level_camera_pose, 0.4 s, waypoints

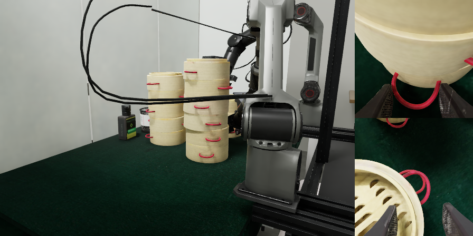R 153 133 1058, -41 88 -23, -47 2 88, 42. L 200 257 921, -23 69 69, 95 2 30, 41. Camera 289, 0 22 98, 100 0 0
R538533515459588477453502588042 L550564480477569569595502530041

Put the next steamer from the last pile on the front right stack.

R538520522460590482461501592042 L550564480476569569595502531000
